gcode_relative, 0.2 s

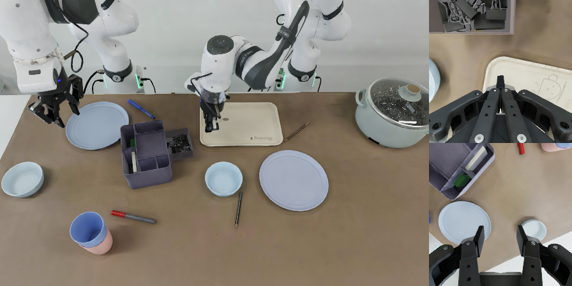R 529 -385 292, 1 -6 -100, 84 -53 4, 48. L 405 -19 76, 2 -8 -100, -98 -21 0, 0. Camera 1041 -33 886, -58 3 -81, 3 100 2

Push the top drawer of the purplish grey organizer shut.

T1 G91 G1 X0.0 Y0.0 Z0.0 A0.0 B0.0 C0.0 S49.0
T2 G91 G1 X11.1 Y-8.4 Z-8.8
